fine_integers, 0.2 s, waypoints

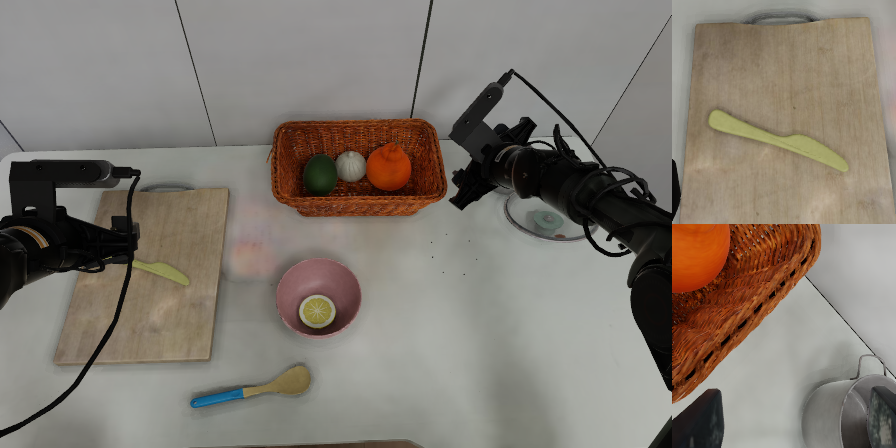R 518 -261 151, 72 8 -69, 55 -68 48, 62. L 357 279 233, 67 -3 -75, -6 -100 -1, 97. Camera 11 -11 750, 55 -3 -84, -5 -100 0
51823,-26117,15115,24491,11088,10908,6244,35672,27946,23276,29216,-904,11160,9684

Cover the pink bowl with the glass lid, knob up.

48034,-31710,13847,21245,12203,10216,4770,35681,27960,23251,29221,-921,11158,9762
